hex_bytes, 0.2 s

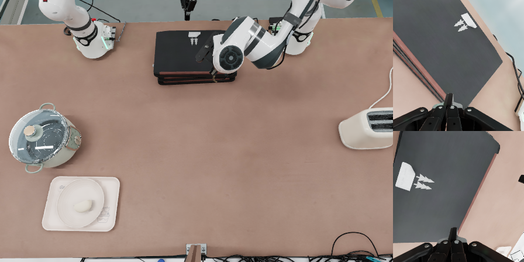R -55 798 817, -7 84 -55, 43 -47 -77, 0. L 84 858 624, -2 82 57, 62 -43 65, 1. Camera 1052, -2 94 34, 100 2 0

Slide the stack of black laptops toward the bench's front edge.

7B98FC8398D19206D2FFE7AE7C88388227AE964FEE
